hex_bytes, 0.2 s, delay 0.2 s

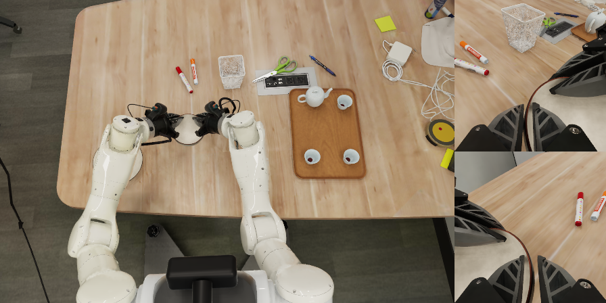R -107 1149 560, -67 59 45, 66 20 72, 11. L -171 1142 559, 58 63 52, 74 -12 -67, 9. Camera 1266, 0 93 36, 100 0 0

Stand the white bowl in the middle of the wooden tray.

800800803800800800FFF7FE8097FF7DB7EE7FF8F6
